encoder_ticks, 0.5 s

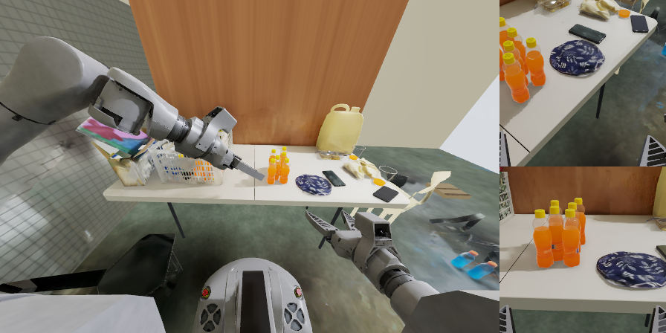R joints -144 3 8 -166 5 -24 7, 212 -252 184, 93 2 -37, 1 -100 -1, 119. L joints 12 71 30 -141 -129 66 29, 285 19 334, 42 -61 -67, -82 -57 0, 119. Base. Camera -117 23 600, 84 -1 -55, -1 -100 1
412,2087,2142,154,2106,1771,2124,119,2190,2859,2385,447,585,2796,2383,119,0,0,2048

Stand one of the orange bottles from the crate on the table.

412,2087,2142,154,2106,1771,2124,119,2190,2859,2385,447,585,2796,2383,119,22,-9,2053
